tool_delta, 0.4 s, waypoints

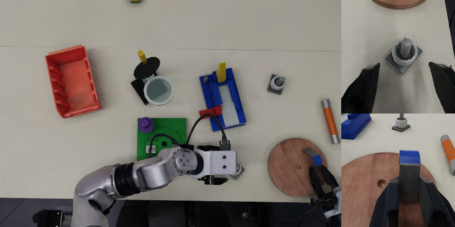R 352 817 41, -29 27 92, 96 1 29, 20. L 128 805 48, 72 70 -3, -3 -2 -100, 55. Camera 851, 0 98 21, 100 0 0

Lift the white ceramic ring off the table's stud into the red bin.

R495501494499497501488 L503500500499501501501
